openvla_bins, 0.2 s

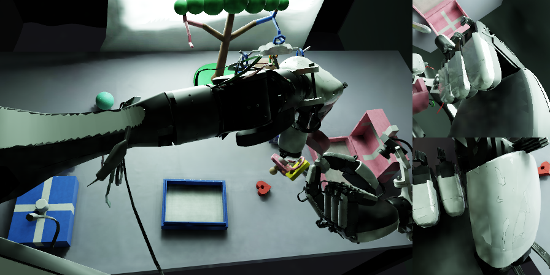R 187 44 586, -66 -73 16, 75 -63 21, 9, tips 16 89 75, 15 53 79, 21 74 13, 40 72 5, 56 71 -7. L 158 0 592, 34 73 59, 61 -65 46, 52, tips 24 -109 81, 26 -31 83, 20 -73 15, 36 -72 4, 53 -71 -8. Camera 702, 11 -55 -83

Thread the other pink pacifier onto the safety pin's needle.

128 128 128 128 128 128 0 128 128 128 128 128 128 128 128 128 128 128 128 128 128 128 124 123 124 127 128 129 158 128 128 128 128 128 128 128 128 128 128 128 128 128 128 128
